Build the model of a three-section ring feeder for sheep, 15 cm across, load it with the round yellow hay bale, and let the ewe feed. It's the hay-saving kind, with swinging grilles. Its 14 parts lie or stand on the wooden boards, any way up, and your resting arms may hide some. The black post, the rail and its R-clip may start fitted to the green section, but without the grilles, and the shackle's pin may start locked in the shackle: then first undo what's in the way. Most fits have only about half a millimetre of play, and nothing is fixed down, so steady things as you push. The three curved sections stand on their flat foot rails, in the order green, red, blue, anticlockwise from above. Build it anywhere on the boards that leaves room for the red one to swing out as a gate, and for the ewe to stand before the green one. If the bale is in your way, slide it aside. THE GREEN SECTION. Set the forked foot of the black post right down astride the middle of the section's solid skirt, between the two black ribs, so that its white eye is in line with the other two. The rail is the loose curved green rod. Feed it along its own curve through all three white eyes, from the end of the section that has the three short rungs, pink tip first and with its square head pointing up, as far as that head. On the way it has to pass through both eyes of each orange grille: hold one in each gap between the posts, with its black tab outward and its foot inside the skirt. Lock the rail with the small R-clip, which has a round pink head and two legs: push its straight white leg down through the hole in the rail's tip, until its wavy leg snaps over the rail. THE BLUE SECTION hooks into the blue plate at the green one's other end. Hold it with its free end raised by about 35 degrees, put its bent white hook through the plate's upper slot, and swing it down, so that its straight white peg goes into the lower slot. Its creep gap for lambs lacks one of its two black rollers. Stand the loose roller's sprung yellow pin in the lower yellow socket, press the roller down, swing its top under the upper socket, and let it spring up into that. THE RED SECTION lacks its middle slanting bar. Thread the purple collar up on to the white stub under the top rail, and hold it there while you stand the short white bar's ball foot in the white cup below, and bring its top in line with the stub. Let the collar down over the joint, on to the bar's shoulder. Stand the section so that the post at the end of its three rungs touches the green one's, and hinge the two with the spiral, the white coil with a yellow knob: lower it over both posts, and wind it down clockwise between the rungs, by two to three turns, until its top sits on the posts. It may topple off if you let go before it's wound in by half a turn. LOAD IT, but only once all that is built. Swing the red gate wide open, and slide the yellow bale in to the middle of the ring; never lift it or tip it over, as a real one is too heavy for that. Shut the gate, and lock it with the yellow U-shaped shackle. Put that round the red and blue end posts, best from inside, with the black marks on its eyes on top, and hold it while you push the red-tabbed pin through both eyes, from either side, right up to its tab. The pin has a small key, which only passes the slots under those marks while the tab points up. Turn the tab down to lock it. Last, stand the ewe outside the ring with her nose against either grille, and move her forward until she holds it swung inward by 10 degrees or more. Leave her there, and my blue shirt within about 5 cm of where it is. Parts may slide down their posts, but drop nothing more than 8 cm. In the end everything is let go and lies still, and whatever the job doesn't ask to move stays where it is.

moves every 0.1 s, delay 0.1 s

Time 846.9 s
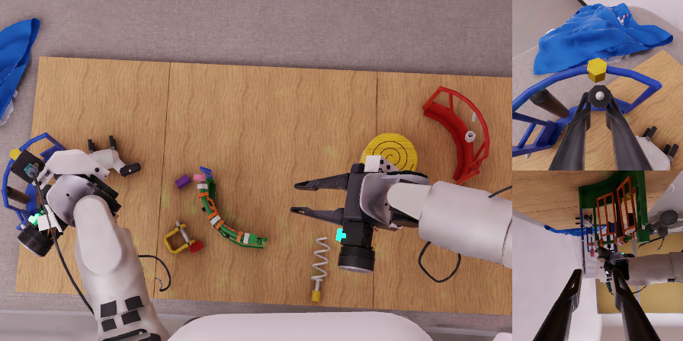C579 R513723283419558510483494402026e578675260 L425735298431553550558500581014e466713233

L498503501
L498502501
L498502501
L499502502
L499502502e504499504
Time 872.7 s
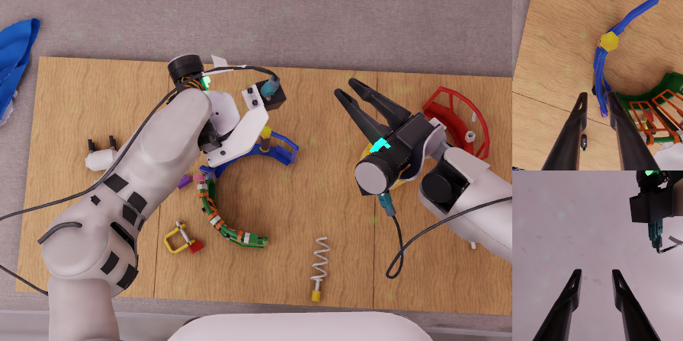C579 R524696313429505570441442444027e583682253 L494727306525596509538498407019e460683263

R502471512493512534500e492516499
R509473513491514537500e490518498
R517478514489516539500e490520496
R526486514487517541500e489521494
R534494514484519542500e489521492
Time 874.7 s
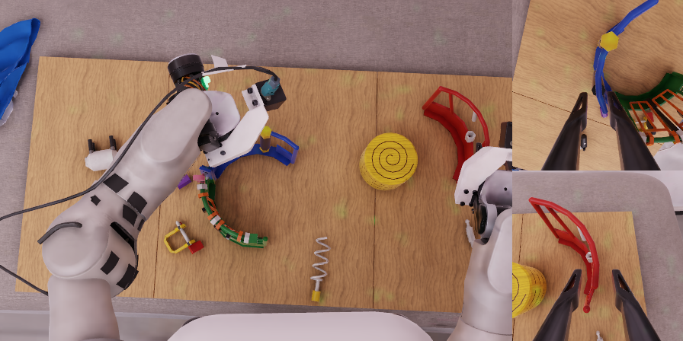C579 R577728303511569572599496489027e565712230 L494727306525596509538498407019e460683263

R500503497499502503500e499501498
hold
hold
hold
hold
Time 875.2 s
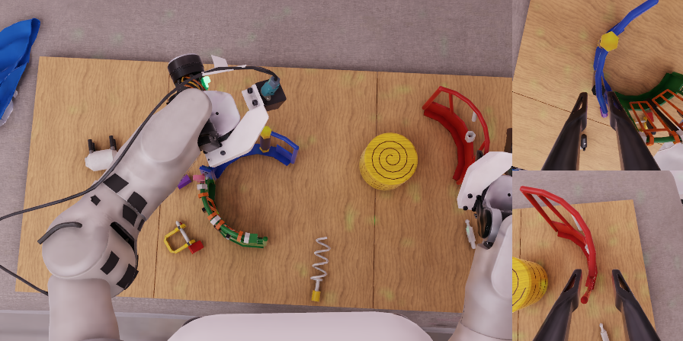C579 R577729301510570570599499487027e564713229 L494727306525596509538498407019e460683263

R500500500500500500493
R500500500500500500493
R500500500500500500495
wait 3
R499504504
R498507508
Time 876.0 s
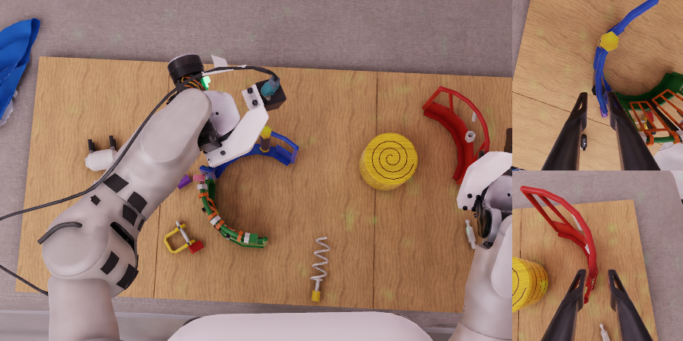C579 R577730302510570570599499487020e564713229 L494727306525596509538498407019e460683263

R498508509501499501500
R499507508
R500506506
R500503504500500500480
R500501502500500500480
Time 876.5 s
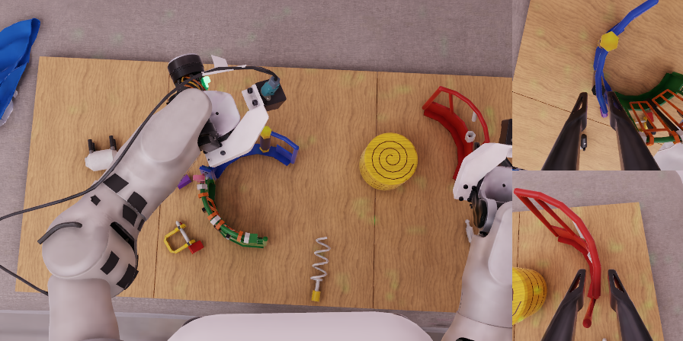C579 R577733305509570571599500487014e564712231 L494727306525596509538498407019e460683263

R500500501500500500492
R500500500500500500495
R500500500500500500495
R500500500500500500495
R500494500
R500488500
R500488501
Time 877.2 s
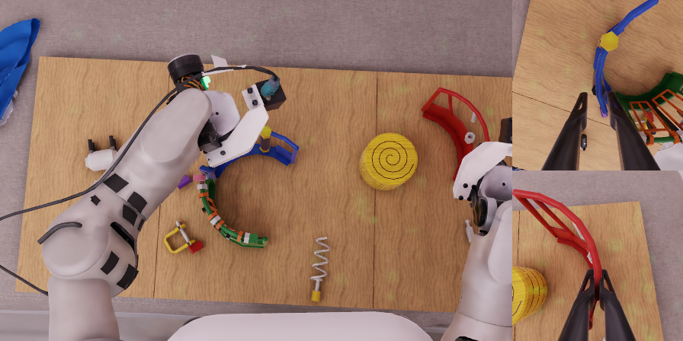C579 R577732305509571570599500488006e564712232 L494727306525596509538498407019e460683263

R501488501
R501485501
R501483502
R500485501
R500491501
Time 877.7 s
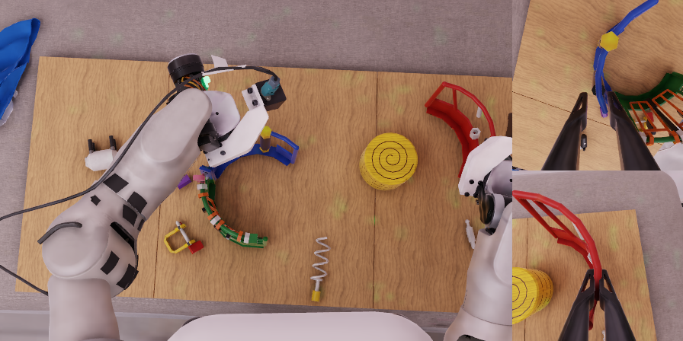C579 R577726305509571570599500488006e565712233 L494727306525596509538498407019e460683263

R501496501
R501498500
hold
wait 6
R501500498500501499495e501500498
R504501491499502495495e504501491
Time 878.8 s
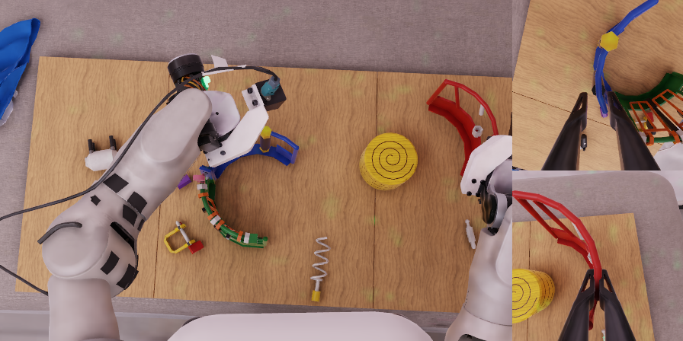C579 R577724305509570571599500487006e565712232 L494727306525596509538498407019e460683263

R507503481498503491495e507502481
R508503473498503488495e510502472
R505501467499502486495e512499466
R501499464499501486495e514496462
R495498463499500488495e514492462
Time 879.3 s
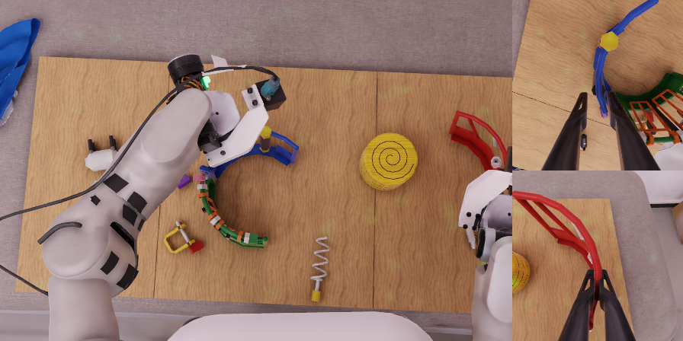C579 R580724293526567569597481482006e570711221 L494727306525596509538498407019e460683263

R491496464500498490495e513489463
R488495466500497492495e511487466
R487494471500497495495e509487472
R489495478500497497495e507489480
R493497487e504492488
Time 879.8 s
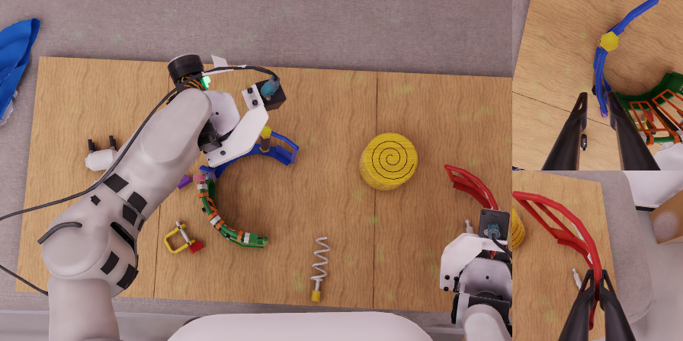C579 R575721275533562571593468485006e576706204 L494727306525596509538498407019e460683263

R497499495e502497495
hold
hold
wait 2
R492504499500498503495e498501499
R470514497499493510495e491504498
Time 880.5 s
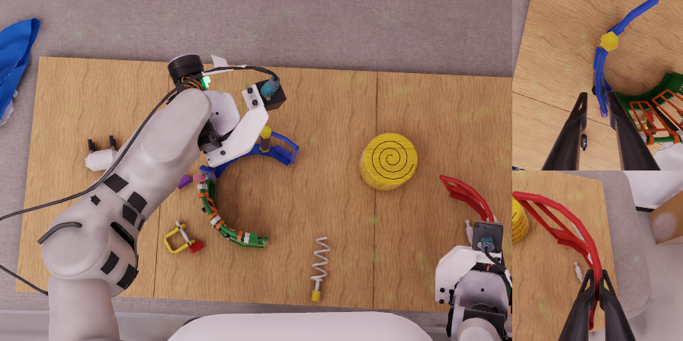C579 R574721274532562571594468486006e576705202 L494727306525596509538498407019e460683263

R445521494497489518495e483508497
R432520491497487522495e480510497
R436513491498488521495e481508498
R456507493498492514495e486506499
R482502498500497506495e494503500
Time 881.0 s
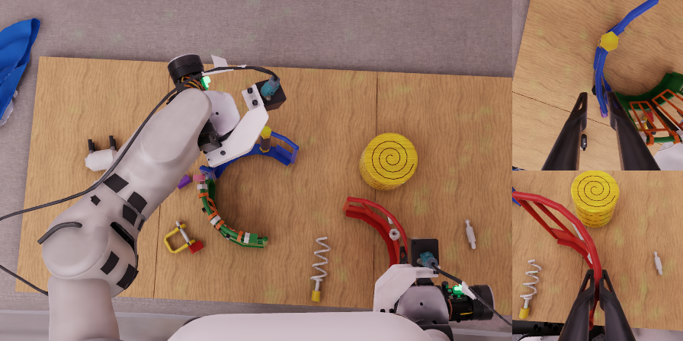C579 R547729270498570571600497505006e569708200 L494727306525596509538498407019e460683263

R496500500
hold
hold
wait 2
R500503500
R500504500
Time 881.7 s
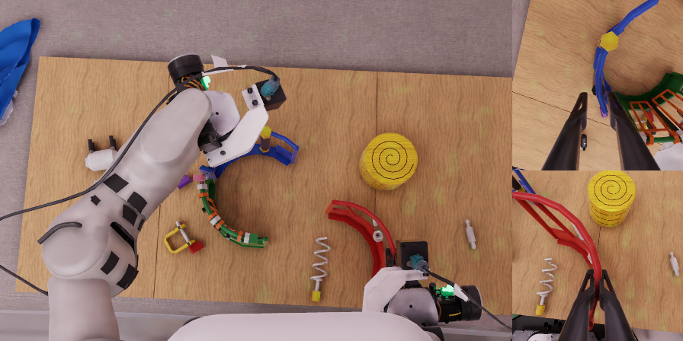C579 R544729270495569572600500507006e568709200 L494727306525596509538498407019e460683263

R500504500
R499504500
R499504500500501500495e491502496
R500504500e491502496
R501504500
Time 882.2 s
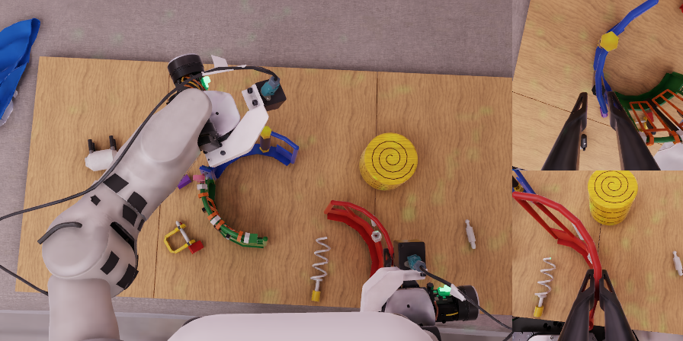C579 R544731270495569572600500506006e566709199 L494727306525596509538498407019e460683263

R500504500
R500502500
R499502500
R499503500
R500504500
